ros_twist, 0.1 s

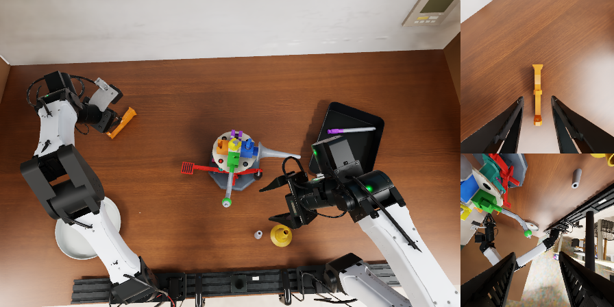R 168 -65 234, 1 75 -66, -91 -26 -31, 64. L 497 374 74, 39 -29 -88, -61 -79 -1, 41. Camera 30 31 903, 37 -2 -93, -5 -100 0

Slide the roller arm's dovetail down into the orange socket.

right_twist: {linear: {x: 0.000, y: 0.000, z: 0.000}, angular: {x: 0.00, y: 0.00, z: 0.00}}
right_gripper: {position: 0.064}
left_twist: {linear: {x: 0.004, y: -0.006, z: -0.010}, angular: {x: 0.00, y: 0.00, z: 0.00}}
left_gripper: {position: 0.042}
